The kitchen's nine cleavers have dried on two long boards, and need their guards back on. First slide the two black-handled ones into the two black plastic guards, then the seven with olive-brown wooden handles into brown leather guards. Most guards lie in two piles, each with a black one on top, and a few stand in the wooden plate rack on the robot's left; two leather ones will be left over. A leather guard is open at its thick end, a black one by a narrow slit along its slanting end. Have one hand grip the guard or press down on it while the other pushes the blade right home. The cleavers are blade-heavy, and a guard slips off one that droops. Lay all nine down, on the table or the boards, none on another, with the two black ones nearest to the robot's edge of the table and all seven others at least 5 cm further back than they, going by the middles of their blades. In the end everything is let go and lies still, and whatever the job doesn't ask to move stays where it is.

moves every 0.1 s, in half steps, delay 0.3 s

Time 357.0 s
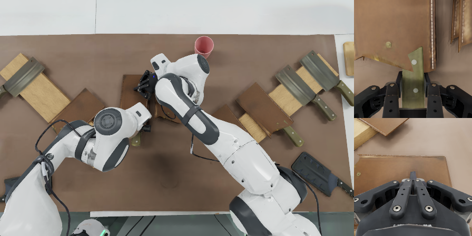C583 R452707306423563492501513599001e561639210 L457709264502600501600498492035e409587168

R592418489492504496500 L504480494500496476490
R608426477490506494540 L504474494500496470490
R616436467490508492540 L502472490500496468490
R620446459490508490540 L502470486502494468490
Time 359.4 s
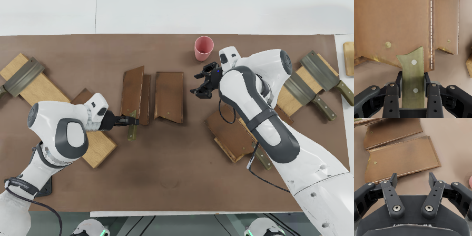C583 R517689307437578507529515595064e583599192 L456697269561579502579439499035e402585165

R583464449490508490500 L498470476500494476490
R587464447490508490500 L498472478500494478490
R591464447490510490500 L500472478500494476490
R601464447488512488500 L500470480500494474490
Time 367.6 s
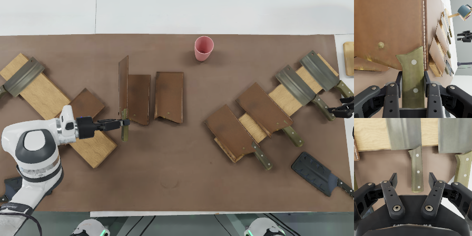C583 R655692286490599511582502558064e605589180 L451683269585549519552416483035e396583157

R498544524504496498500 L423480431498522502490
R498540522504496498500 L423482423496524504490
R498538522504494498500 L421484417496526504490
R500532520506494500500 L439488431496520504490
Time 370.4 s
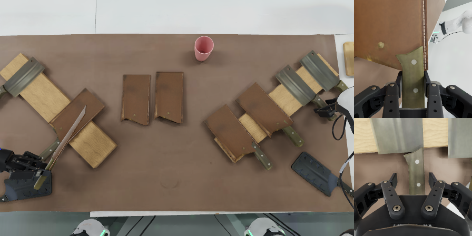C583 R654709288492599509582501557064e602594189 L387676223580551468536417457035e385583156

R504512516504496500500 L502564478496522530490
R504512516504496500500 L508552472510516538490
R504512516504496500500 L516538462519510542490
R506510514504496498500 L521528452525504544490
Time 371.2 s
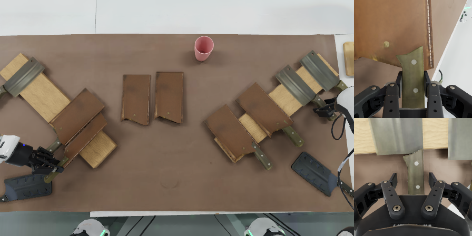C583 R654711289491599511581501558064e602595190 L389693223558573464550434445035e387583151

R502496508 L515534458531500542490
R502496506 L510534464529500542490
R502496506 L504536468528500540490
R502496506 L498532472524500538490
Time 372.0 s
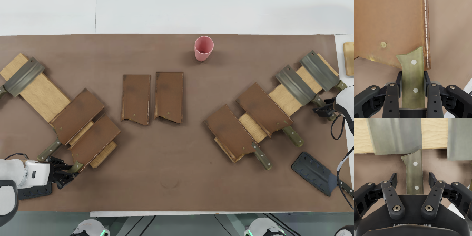C583 R654711289492599511581500559064e602595190 L397703219527596492566475429035e387584118

L482514486514496524490
L484516486514496526490
L484516486516496528490
L484516486514498526490
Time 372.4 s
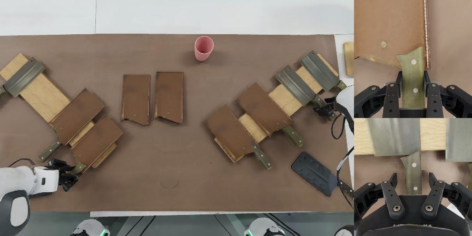C583 R654710290492599511581500559064e602595190 L397705218521598498567484427035e388586113

R500500498500500500460 L484512486510498520490
R500500498500500500460 L482508486506498516490
R498500498500500500460 L482506486502496512490
R498500500500500500460 L482504486502496512490
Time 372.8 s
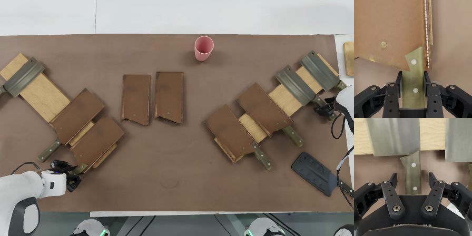C583 R655710290492599511581500559063e602595190 L397707218514599505568494427035e389587109

R498500498500500500470 L482504486500496512490
R498500498500500500469 L482504486500496512490
R498500498500500500469 L482504486500498512490
L480504486500498512490
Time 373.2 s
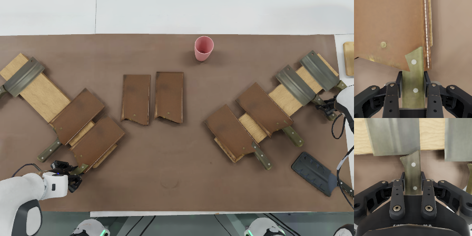C583 R655710290492599512581500559031e602595190 L397707218513599506568495427035e390587108

L480504486500498512490
L480504486500498512490
L482504486500498512490
L482504486500496512529
L482504488500496510529
L484504488500498508529
L484504488500498508521
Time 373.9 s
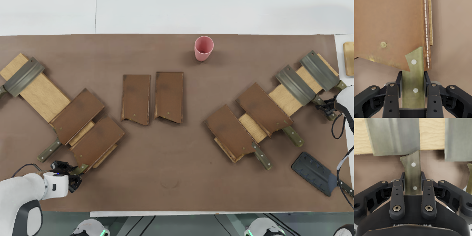C583 R655710290492599512581500559031e602595190 L397707218512599506568496427039e390587108

L486508486500498508509
L486510484498498508500
L486510484498498508500
L486512484498498508500
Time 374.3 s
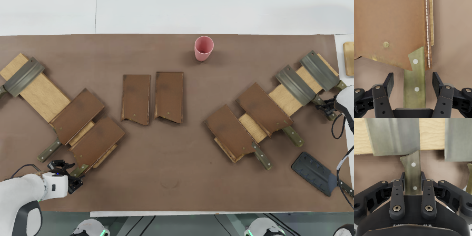C583 R655710290492599512581500559031e602595190 L397706219512599507569497427063e390588107

L486512484498498508500
L486512484498500508500
L486510484498500508500
L486510484498500508500
L486510484498498508500
L486512484498498508500
L486512484498498508500
L486512484498500508500
L486512484498500508500
L486510486498500508500
L486510486498498508500
L486510486498498508500
L486510486498498508500
L486510486498498508500
L486510486498500508500
L490510486498500506500
L494506490
L496504494
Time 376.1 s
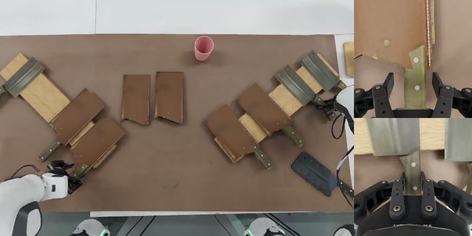C583 R655710290492599512581500559031e602595190 L396707218510599507569498427063e390588106

L496504494
L496504494
L496504494
L496504496
L496504496
L498502496
L498502496
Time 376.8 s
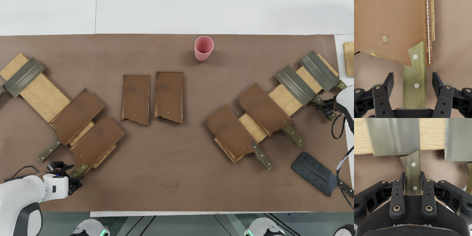C583 R655710290492599512581499559032e602595190 L395707217509599506569498427063e390588106

L498502496
L498502496
L498502498
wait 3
R498486500 L496474498
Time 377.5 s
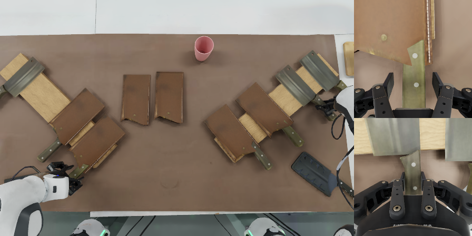C583 R655710290492599512581500559032e602595190 L395708217509599506569499427063e390588106

R498472500 L494448496
R500454500 L498420496
R502438502 L500398500
R508432504 L508402510500500500463
R512432506 L514418514500500500463
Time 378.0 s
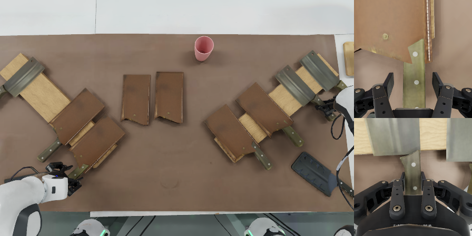C583 R653710289491599511581500559032e602595189 L395704217508599506569499428063e390590102

R514438508 L518440516498500500465
R514450508 L520456514494502498480
R514458510 L522466514494502498495
R514464510 L524472512494502496500
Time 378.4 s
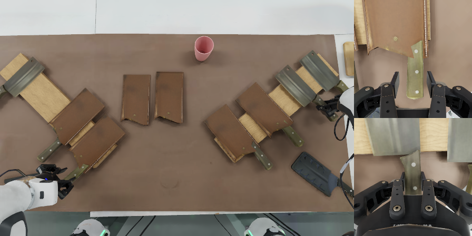C583 R653705289490599511580501561032e602593187 L395690218507599509570502428029e390594096

R514468510 L524476512494502496500
R516468510 L522482510492502496500
R516468510 L522482510492504496500
R516468510 L522480510492504496500
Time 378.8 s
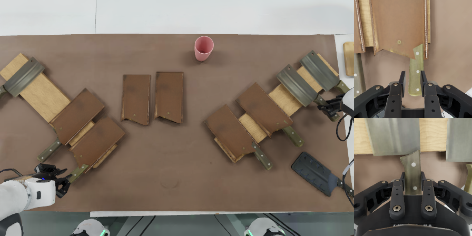C583 R652704289490599511580501561032e602593186 L396687219507599510570502429027e390594095

R516468510 L524480512492502496500
R516468510 L522486510492502496500
R514468510 L520490510492502496500
R510476510 L518496508492502496500
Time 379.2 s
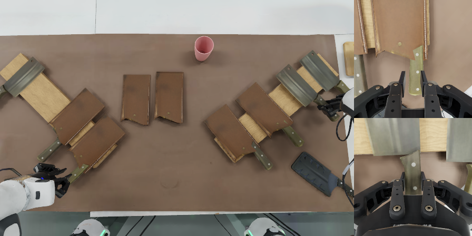C583 R653704288491599511580501560032e602593186 L397685220506599510570502428027e390594095

R504486506 L518498506492502494500
R502494504 L518498506492504494500
R502498504 L518498506492504494500
R502498504 L518498506492504494500
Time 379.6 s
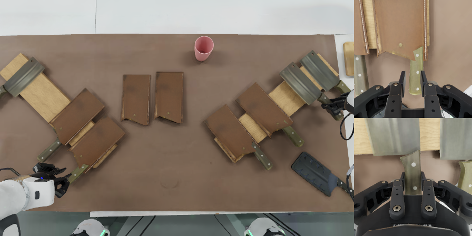C583 R654700289491599512581500559032e602592186 L397684220506599510570503429027e390594095

R502498504 L518498506492504494500
R502498504 L518498506492504494500
R502498504 L516498508494502494500
R502498504 L512500508494502494500
L510502506496500496500
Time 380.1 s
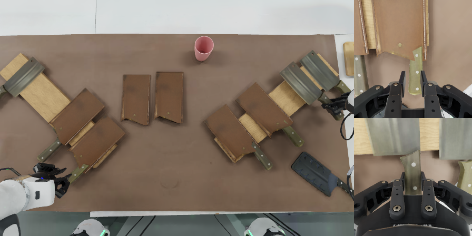C583 R654700289492599512581500559032e602592185 L398684220506599508569502428027e389593096

L508502504
L508500502
L506498500
L506498500
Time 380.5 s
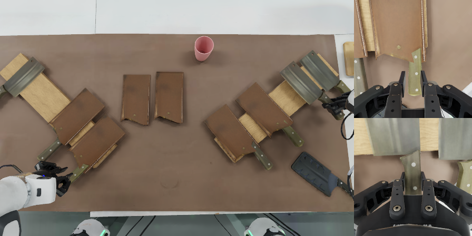C583 R654700290492599512581500559032e602592185 L398684221506600507569500427027e389592098

L506498500
L506498500
L506500500
L506500498
L506500498
L506500500
L506500500
R484498490498502500490 L528502520496494492473
R468492480498504500490 L551506541494490488473
R464492480 L549506543494490490475
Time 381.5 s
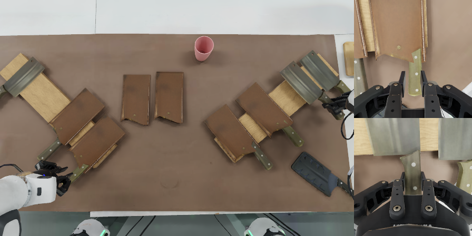C583 R654700290492599512581500559032e602592185 L398684221506600506569500427027e389592100

R442482469500506500490 L555512557492488492490
R427474455502506502490 L559514565490486490500
R411466443504508504490 L567516573490484490500
R423470449506506506490 L553514561492488492500
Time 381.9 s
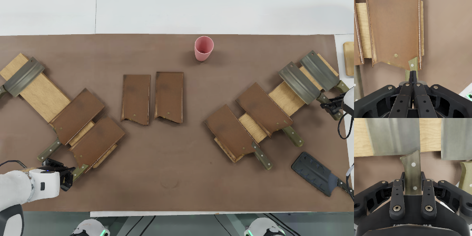C583 R651700289494599509582500557032e601591184 L405684225511599504571495430000e388589106

R421470447508506506490 L555514563492488492500
R419472443506508506490 L557512565492486492500
R411474441506508506490 L563510571494484490500
R419478451508506506490 L553510561494486492500
